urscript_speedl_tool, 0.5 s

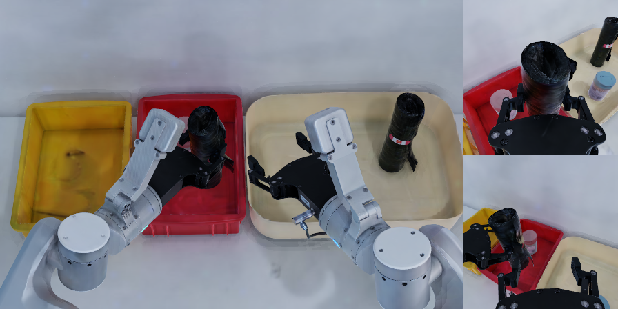R 65 787 501, -46 35 82, 87 0 49, 69. L -41 831 546, 53 28 80, 83 1 -56, 45. Camera 1039, 0 84 54, 100 0 0

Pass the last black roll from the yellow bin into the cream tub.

speedl(in_tool([0.007, -0.036, 0.000, 0.08, -0.01, -0.03]), a=5) # right
rq_move(1) # right
speedl(in_tool([-0.001, 0.038, 0.017, -0.04, 0.00, -0.01]), a=5) # left
rq_move(255) # left
